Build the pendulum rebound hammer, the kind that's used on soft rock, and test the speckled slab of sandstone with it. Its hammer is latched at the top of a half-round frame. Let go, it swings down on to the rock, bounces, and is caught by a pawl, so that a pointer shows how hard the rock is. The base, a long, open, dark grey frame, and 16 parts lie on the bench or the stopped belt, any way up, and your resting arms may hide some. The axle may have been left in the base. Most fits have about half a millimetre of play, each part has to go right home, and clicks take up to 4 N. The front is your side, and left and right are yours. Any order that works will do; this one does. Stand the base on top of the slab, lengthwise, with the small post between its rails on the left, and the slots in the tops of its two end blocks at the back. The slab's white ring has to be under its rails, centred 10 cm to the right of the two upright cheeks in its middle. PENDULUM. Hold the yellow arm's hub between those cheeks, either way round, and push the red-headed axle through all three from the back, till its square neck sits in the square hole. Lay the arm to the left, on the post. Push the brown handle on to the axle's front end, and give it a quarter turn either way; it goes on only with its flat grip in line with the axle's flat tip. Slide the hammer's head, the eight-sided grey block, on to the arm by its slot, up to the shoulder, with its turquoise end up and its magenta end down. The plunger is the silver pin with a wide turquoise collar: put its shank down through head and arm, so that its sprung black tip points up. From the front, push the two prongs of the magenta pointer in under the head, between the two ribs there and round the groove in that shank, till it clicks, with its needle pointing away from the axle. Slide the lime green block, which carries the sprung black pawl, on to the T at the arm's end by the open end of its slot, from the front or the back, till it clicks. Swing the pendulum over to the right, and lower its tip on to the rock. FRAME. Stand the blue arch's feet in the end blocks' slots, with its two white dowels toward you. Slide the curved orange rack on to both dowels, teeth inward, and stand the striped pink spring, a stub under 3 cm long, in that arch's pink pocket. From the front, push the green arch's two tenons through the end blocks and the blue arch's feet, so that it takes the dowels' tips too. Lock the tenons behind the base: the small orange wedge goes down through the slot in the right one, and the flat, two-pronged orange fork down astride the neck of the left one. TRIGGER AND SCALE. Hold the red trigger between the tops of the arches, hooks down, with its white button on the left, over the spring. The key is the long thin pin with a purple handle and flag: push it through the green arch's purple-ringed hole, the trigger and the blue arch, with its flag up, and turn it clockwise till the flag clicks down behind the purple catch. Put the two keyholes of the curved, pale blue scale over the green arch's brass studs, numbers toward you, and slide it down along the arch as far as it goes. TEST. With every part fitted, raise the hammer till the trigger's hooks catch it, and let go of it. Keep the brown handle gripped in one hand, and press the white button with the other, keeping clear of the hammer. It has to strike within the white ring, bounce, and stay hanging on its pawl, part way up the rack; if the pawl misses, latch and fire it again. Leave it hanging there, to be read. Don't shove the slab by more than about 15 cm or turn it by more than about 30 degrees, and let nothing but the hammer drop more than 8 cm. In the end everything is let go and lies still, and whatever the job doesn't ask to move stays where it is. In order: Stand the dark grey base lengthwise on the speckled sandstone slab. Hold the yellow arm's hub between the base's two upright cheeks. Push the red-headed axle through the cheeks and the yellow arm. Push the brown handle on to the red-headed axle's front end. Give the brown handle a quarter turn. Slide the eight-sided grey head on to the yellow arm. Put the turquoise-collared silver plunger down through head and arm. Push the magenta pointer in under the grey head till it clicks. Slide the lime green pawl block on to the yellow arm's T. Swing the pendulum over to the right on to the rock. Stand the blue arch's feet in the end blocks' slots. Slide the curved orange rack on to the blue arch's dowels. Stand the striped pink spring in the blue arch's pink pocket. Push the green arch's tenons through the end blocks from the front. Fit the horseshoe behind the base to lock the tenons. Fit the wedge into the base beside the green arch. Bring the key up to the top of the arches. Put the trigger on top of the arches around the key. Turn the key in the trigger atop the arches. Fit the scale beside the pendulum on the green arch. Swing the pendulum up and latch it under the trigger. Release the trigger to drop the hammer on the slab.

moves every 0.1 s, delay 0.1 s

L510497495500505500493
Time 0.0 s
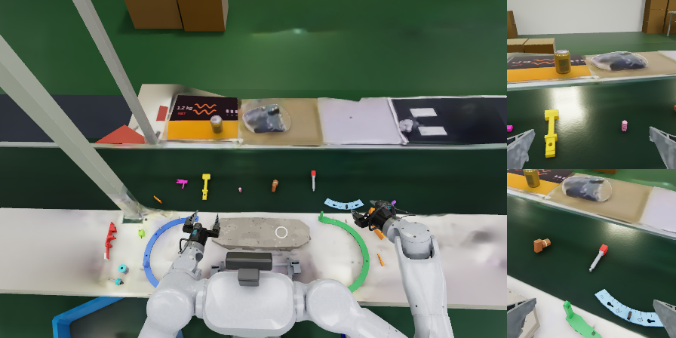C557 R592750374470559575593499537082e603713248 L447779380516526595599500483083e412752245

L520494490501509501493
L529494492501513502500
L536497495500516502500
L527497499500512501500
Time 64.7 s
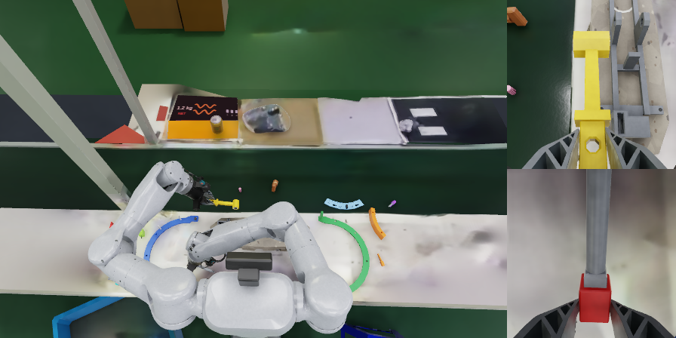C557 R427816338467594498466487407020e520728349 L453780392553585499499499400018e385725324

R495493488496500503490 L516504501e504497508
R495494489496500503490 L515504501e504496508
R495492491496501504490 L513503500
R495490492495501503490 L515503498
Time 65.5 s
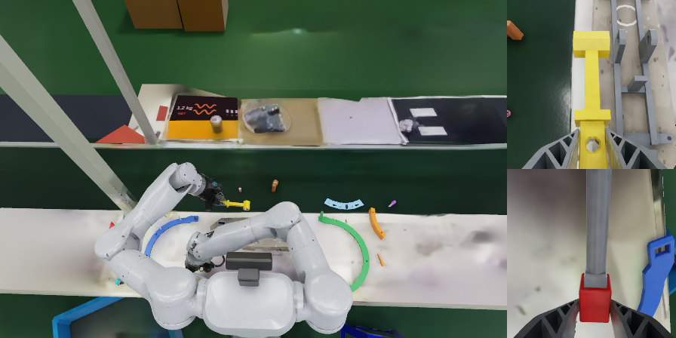C557 R425810329461591487467473410020e523729349 L464783392553585499499500400018e388727328

R496489494496501503490 L516505496
R495489495497501503490 L514505496
R496487496496502503490 L511504492
R495485497496502503490 L509503489
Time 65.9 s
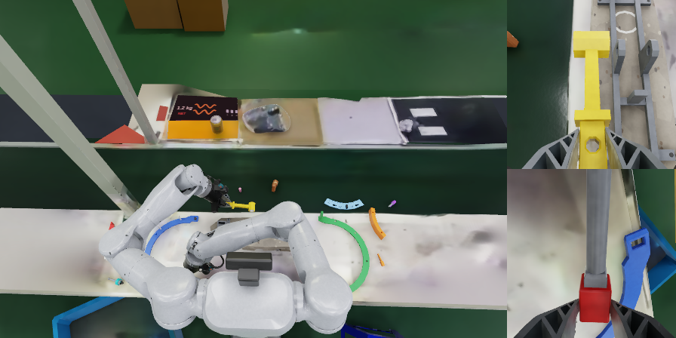C557 R424806325458589482467467412020e524729350 L469785390553585499499500400018e390728328

R495484499497502503490 L508503486
R495483500497502503490 L507503486
R496483500497502503490 L507503487
R496483501497502503490 L507502487
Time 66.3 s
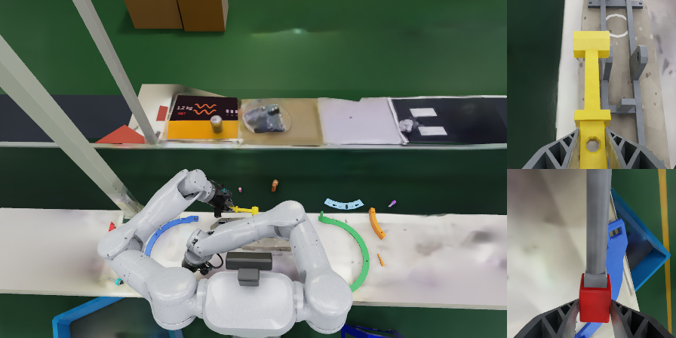C557 R422801323454586478466461414020e526729350 L472786385553585499499500400018e389729327

R496483500496502504490 L507502487
R496484501496502503490 L506502487
R496484501497502503490 L505503489
R496483502498502503490 L503504491
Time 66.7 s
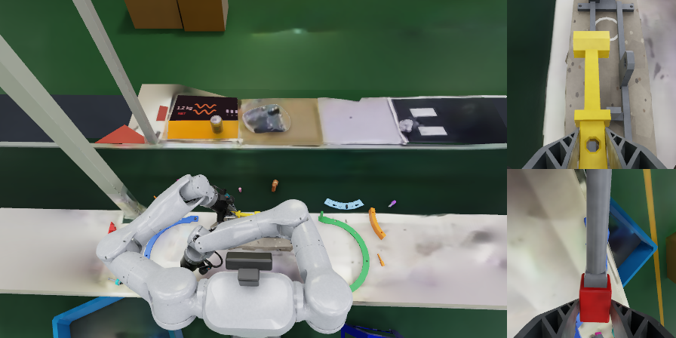C557 R421795322451583474466455418020e528728351 L475787380553585499498500400018e388730325

R497482502498502503490e505491504 L502504492
R497482502498501503490e505490504 L502504492
R497482503498501503490 L502504492
R497483503497502503490 L502504492
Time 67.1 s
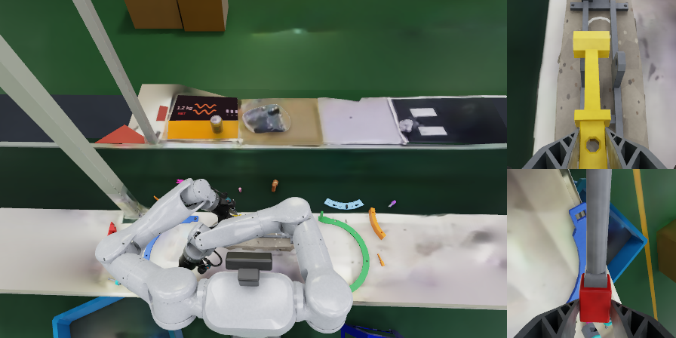C557 R420789322448581472466450420020e529726352 L476788377553585499498500400018e387731324

R497483502497502503490 L502504492
R497483502497501503490 L503504492
R498482502498501503490 L502502495
R499482503498501503490 L500501498
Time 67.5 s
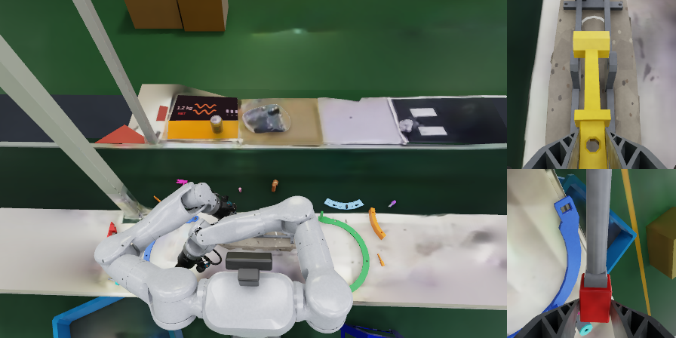C557 R420783321445577469467445423020e531725353 L477790374553585499498500400018e387731322

R498482503498501503490
R498482504498501503490
R499482503498501503490
R499482503498501503490
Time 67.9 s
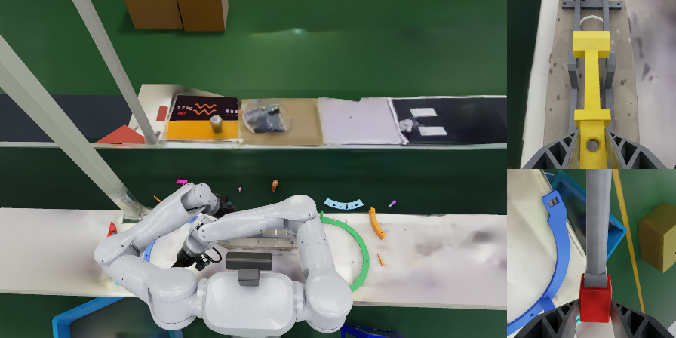C557 R420777321442574466468441425020e533724353 L476790374553585499498499400018e387731322

R499482503499501503490
R498483503499501503490e505490503
R499483504499502503490
R500483505499501503490
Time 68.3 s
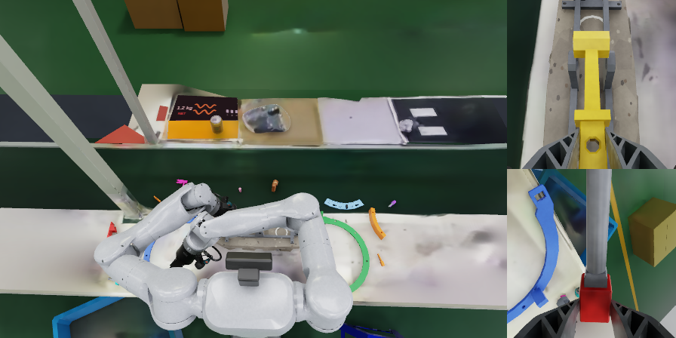C557 R419771321439571465469438427020e535722354 L476790374553585499499499400018e387731322

R500482504499501503490
R500482504499501503490
R500482504499501503490
R500482504499501503490
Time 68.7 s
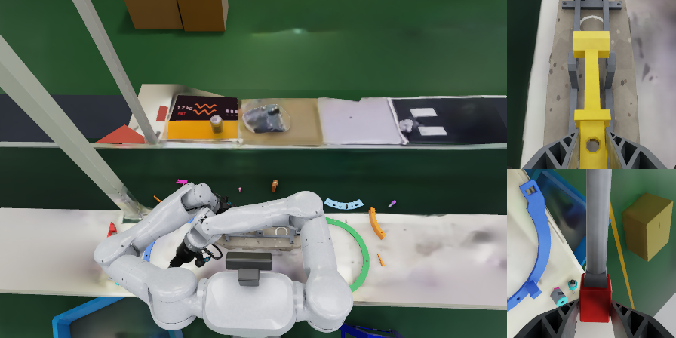C557 R420765321437568464471436429020e537720354 L476790374553585499499499400018e387731322

R500482503499501503490
R500482503499501503490
R501482504499501503490
R502483504499500503490
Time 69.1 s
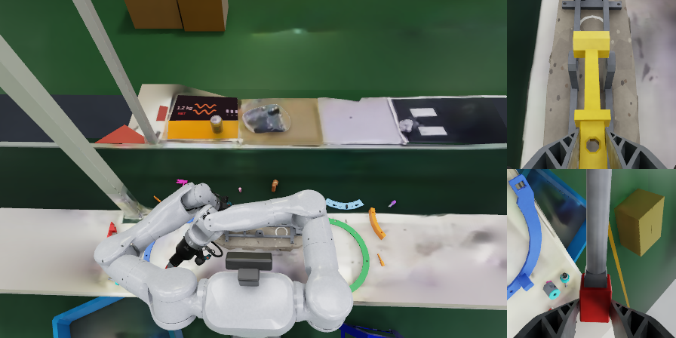C557 R420759321434565462473433431020e539719355 L476790374553585499499499400018e387731322

R502483504499500503490
R502482503500500503490
R502482503500500503490
R502482503500500503490
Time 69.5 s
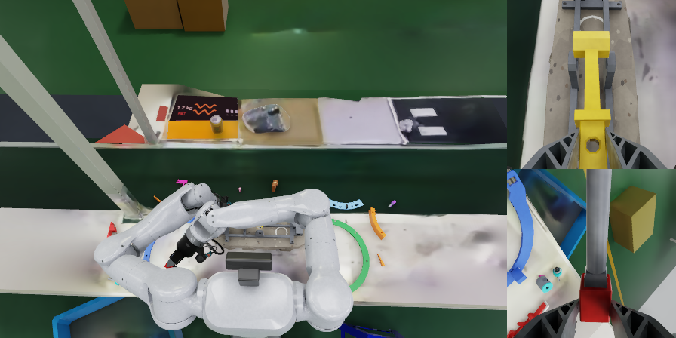C557 R421753321433563461475431432020e542717355 L476790374553585499499499400018e387731322

R503482503499501503490e507489502
R503482503499501503490e507488502
R504484504
R504484504501500502490
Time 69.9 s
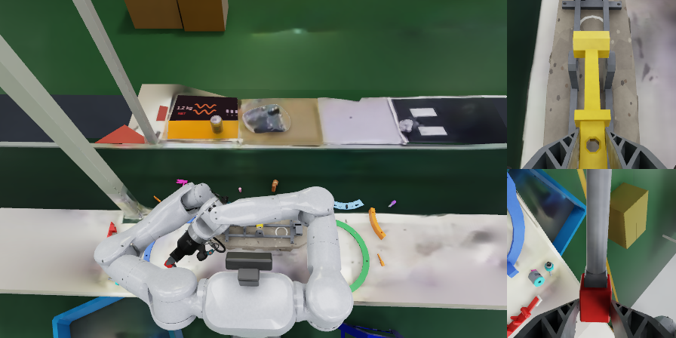C557 R423747321431560460477429433020e544714356 L476790374553585499499499400018e387731322

R503483504501499503490
R504482504
R504482503501500502490
R504483503502500503490
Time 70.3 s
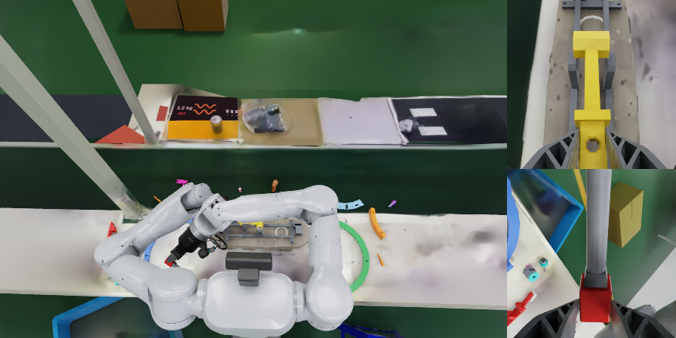C557 R424741322430558459480429433020e546712356 L476790374553585499499499400018e387731322

R505483503501500503490
R505483503
R504483505501500502490
R504484507502500502490
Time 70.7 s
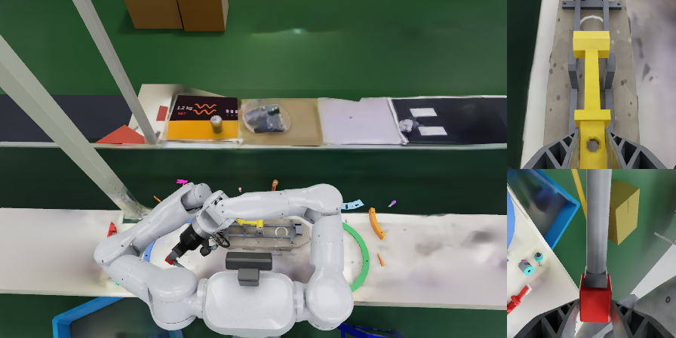C557 R426736322429557459482429432020e549709356 L476790374553585499499499400018e387731322

R504483507502501503490e508486500
R504483507502501503490e508485499
R504484508
R504484507502501502490
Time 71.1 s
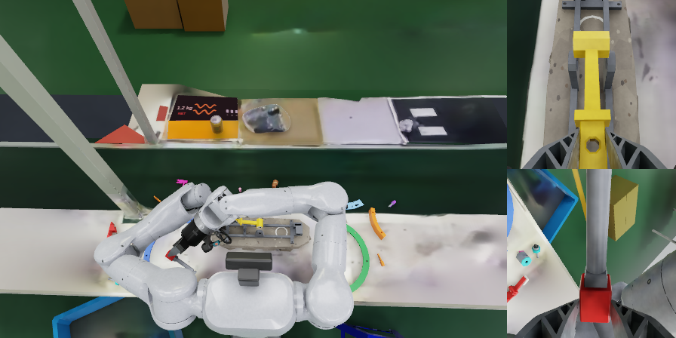C557 R428731324427556460483429432020e552705355 L476790374553585499499499400018e387731322

R503483508502501503490
R503484507
R502485509502501502490
R502485512503503502490
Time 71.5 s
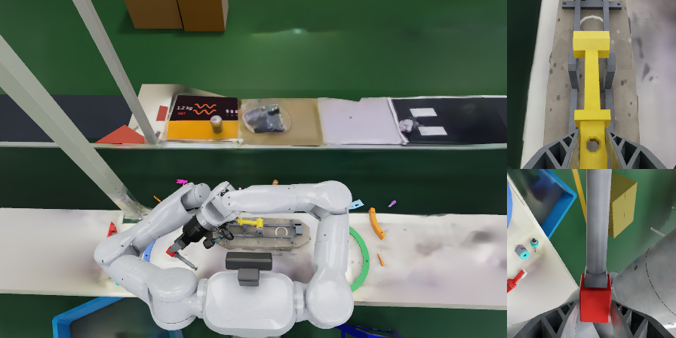C557 R429725326426555461485430430020e554703355 L476790374553585499499499400018e387731322

R502485513503503502490e507486498
R501485513503502502490e506486498
R501486514503503502490
R501486513502503502490
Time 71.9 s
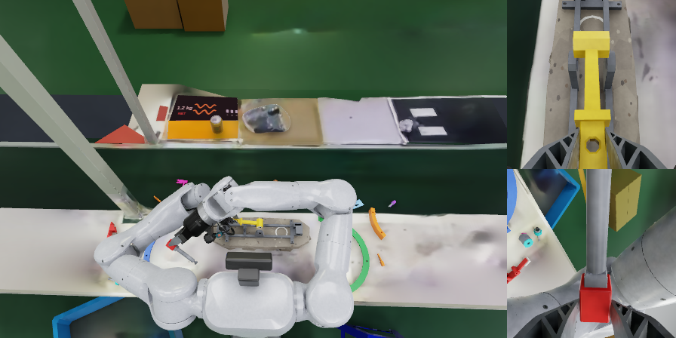C557 R430721330424554465484432429020e556699354 L476790374553585499499499400018e387731322

R501485512502503502490
R501485512503502502490
R501486514503503502490
R501488515502504502490
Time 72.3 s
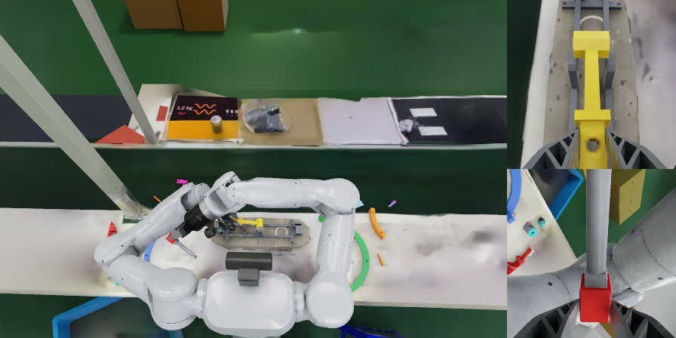C557 R431717334422554469483433428020e557697354 L476790374553585499499499400018e387731322

R500488516502504502490
R500488516502504502490e505488497
R500488516503504502490e505486497
R501490517503504501490
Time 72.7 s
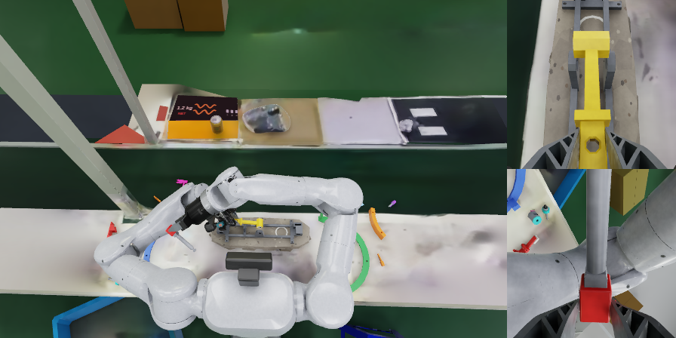C557 R431713339419553473481434427020e558695353 L476790374553585499499499400018e387731322

R500489516502504501490
R500489516502504501490
R501489516502505501490
R501490516502505502490
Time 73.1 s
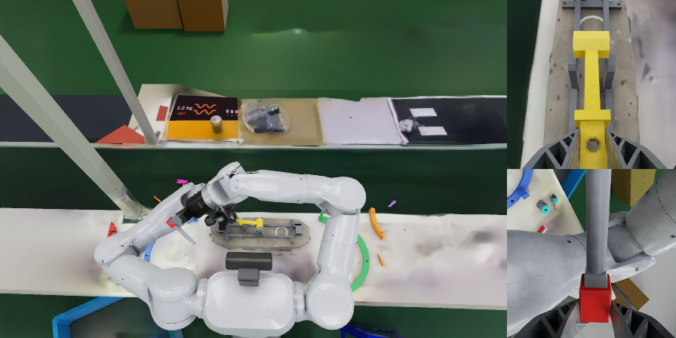C557 R431711345418553479477436427020e559692353 L476790374553585499499499400018e387731322

R501490516501505502490
R501490517501505501490
R501490517501505501490
R501489517502505502490 Le499495502
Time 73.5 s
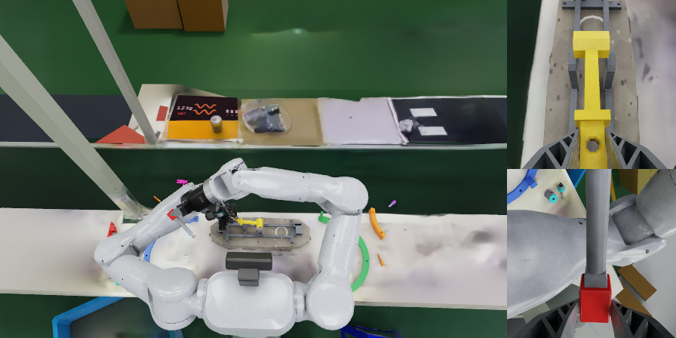C557 R431708350416552484474436428020e560691352 L476790374553585499499499400018e386731322

R501490517502505502490 Le499495502
R501490516501505501490
R501492510501503501490e502492498
R501493510501503501490
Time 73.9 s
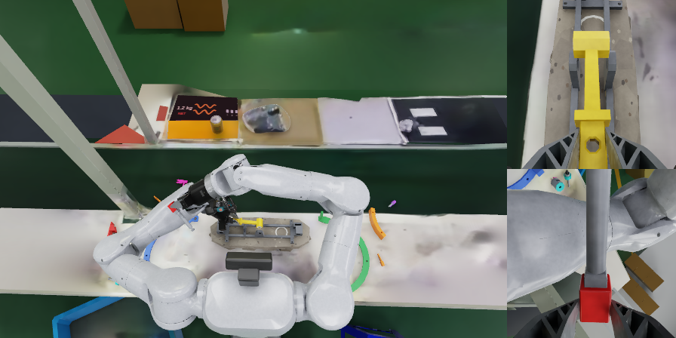C557 R432706355415551489471436429020e561690352 L476790375553585499499500400018e386730322

R502494512501503501490
R502493513501504501490
R502494512501504501490
R501494510501503501490
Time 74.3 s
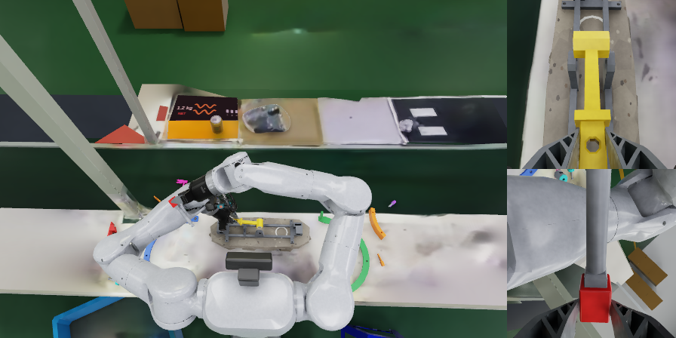C557 R432705359414551493468436430020e562689351 L476790374553585499499499400018e386730323

R501495510
R501495510500503501490
R501495508
R502495507501502500490
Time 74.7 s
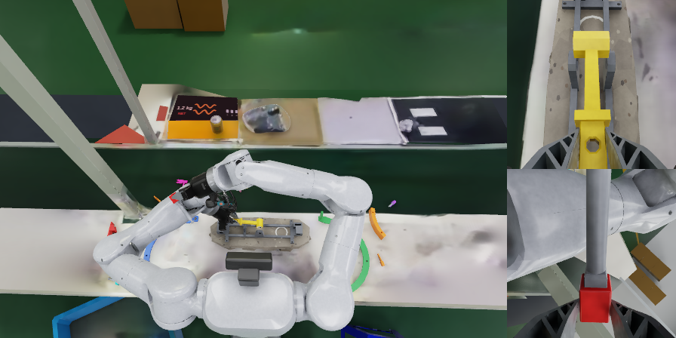C557 R432704361414550495467436431020e562688351 L476790374553585499499499400018e386730323

R502495508501502500490
R501495507
R501496507500502501490
R501496507501503501490
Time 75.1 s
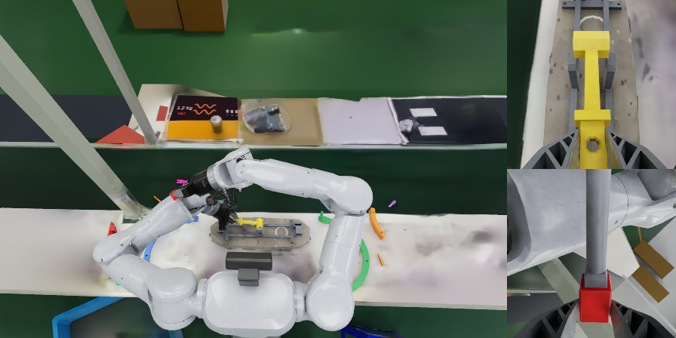C557 R433703363414551496466436431020e562688351 L476790374553585499499499400018e386730323

R501496507
R501496506
R501495507500502500490
R501495507
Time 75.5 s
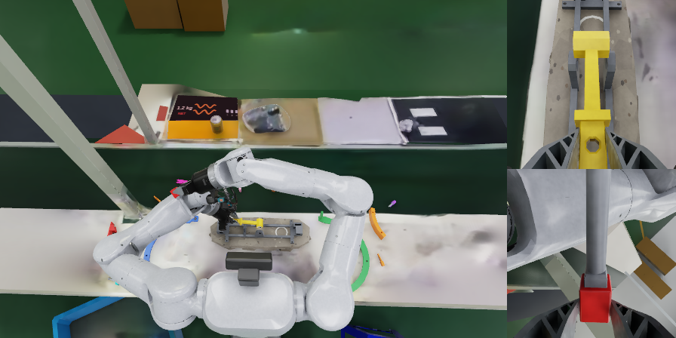C557 R433703366414551499464436432020e562688351 L476790374553585499499499400018e386730323

R501495506501502501490
R501496505
R500497503
R500497502
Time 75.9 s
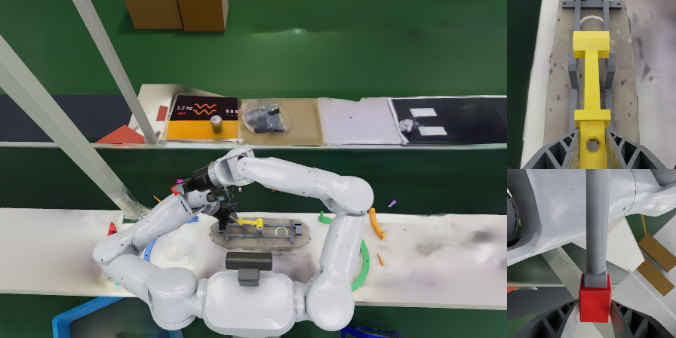C557 R433702367414550500463436432020e563688351 L476790374553585499499499400018e386730323

R500497501
R500497501
R500497501
R500498501
R500498501
R500498501
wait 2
R502498506500502500490
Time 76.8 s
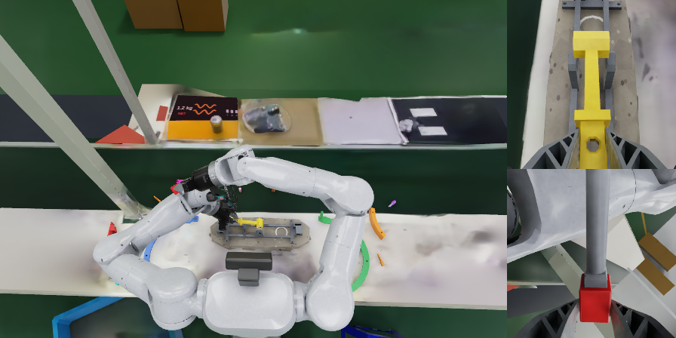C557 R433702367413550500463436432020e563687351 L476790374553585499499499400018e386730323

R503497511500504500490
R504497515500505500490
R504498515499504501490
R505498515499505501490
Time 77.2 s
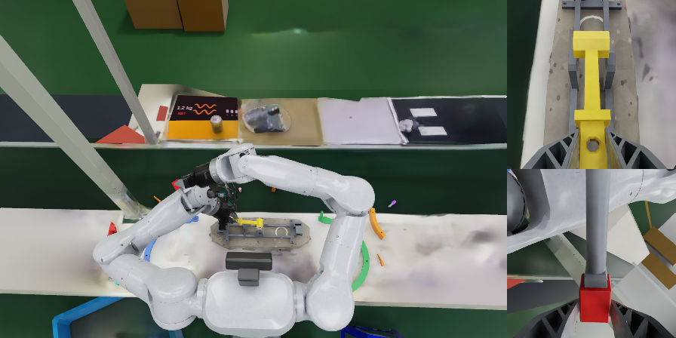C557 R435700372413549505460436434020e563687350 L476790374553585499499499400018e386730323

R505499515499505500490
R504499514500504500490
R504498515500504500490
R505499515499505500490
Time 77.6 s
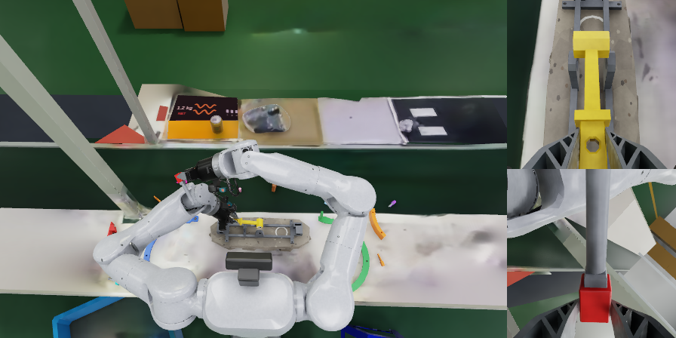C557 R436699378413548510457436437020e564687350 L476790374553585499499499400018e386730323

R506499515499505500490
R506500514499505500490
R506500515499505500490
R506500514499504500490
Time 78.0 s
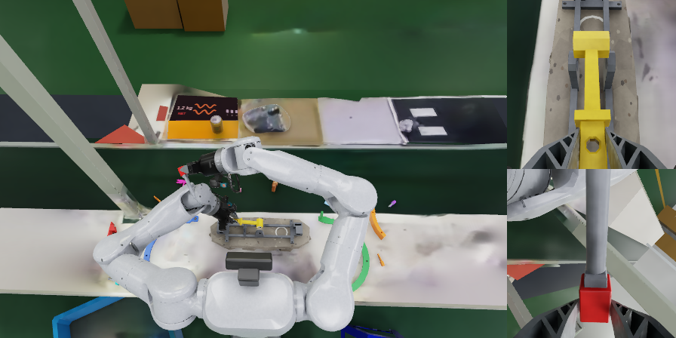C557 R438698384414548516453435441020e565687350 L476790374553585499499499400018e386730323

R506499515499504500490
R506499515499505500490
R506500514499505500490
R506501513499504500490
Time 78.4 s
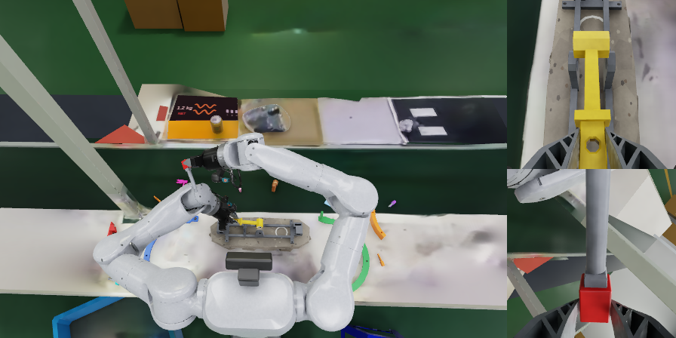C557 R440697389415548520450434445020e565687349 L476790374553585499499499400018e386730323

R507501514499505500490
R508501515499505500490
R508501514499504500490
R508502514499505500490
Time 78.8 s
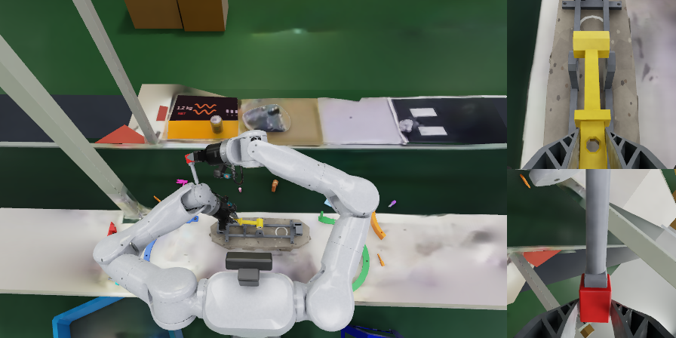C557 R443697395416548525447433448020e566687349 L476790374553585499499499400018e386730323

R507502514499505500490
R507502514498504499490
R508502514498504500490
R507503513499504500490
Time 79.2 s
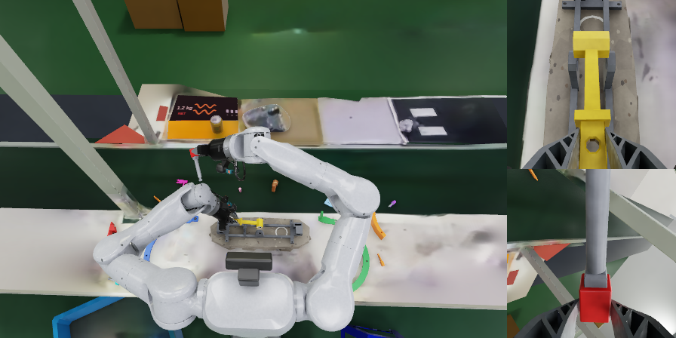C557 R446697400417548530444432453020e566687349 L476790374553585499499499400018e386730323

R508505512499505499490
R509506513498505499490
R508505513498504499490
R509505513498505499490
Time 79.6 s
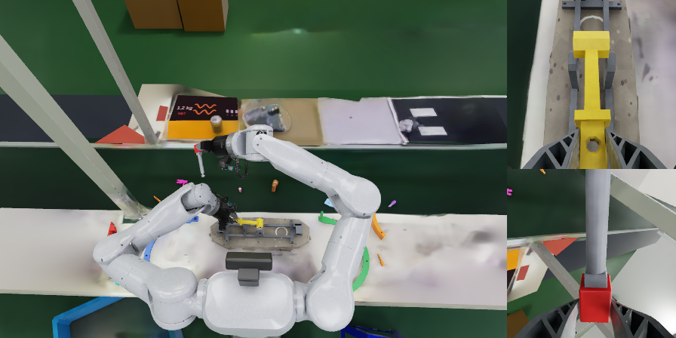C557 R449698405420549534440432458020e567687349 L476790374553585499499499400018e386730323

R508506512498505500490
R508506512498504500490
R509507513498504499490
R509508512498504499490
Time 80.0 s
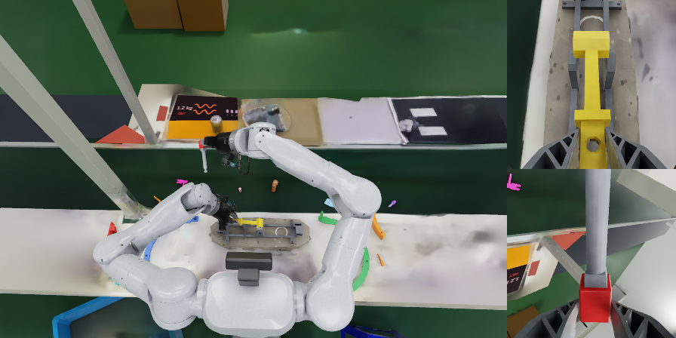C557 R452699410422550538438431463020e567687349 L476790374553585499499499400018e386730323

R508510510498504498490
R509512510498504498490e501497499
R508511510498504498490
R509509511498504498490
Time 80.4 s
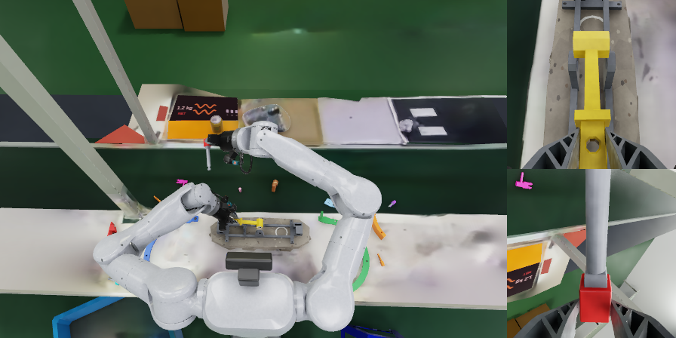C557 R456703414425553541434432468020e568687349 L476790374553585499499499400018e386730323

R508509510498504498490
R508510510498504498490
R507511509498504499490
R507512508498503498490
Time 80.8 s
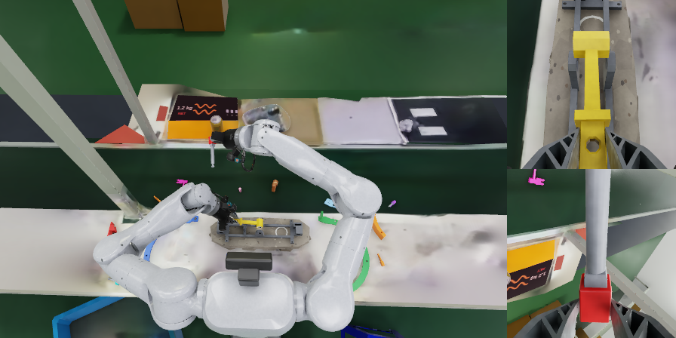C557 R459705418429555544432432473020e568687349 L476790374553585499499499400018e386730323

R508514507498503497490
R508514507498503498490
R507515507497503498490
R509515508497504497490
